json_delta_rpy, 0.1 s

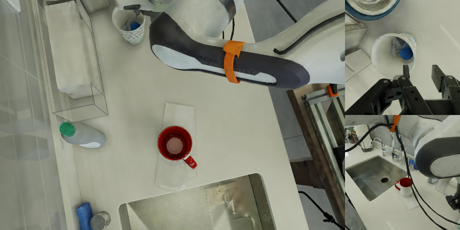R 515 -531 174, 18 -21 -96, -64 72 -27, 34. Camera 554 -162 889, -5 -17 -99, -96 28 0

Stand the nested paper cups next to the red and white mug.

{"arm": {"position": {"x": 1.5, "y": -3.0, "z": -9.6}, "grip": 0.41}}
